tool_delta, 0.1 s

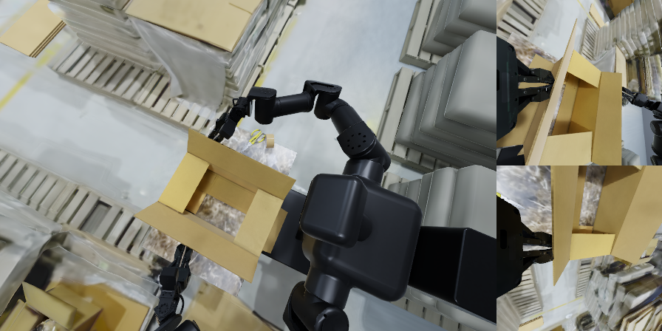R -176 860 356, -60 75 -28, -78 -46 43, 0. L -255 853 -96, -1 67 74, 99 11 -8, 0. Camera 1204, 0 96 27, 100 0 0

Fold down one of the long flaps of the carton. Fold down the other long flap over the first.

R515499509499501499500 L508507512499500500500
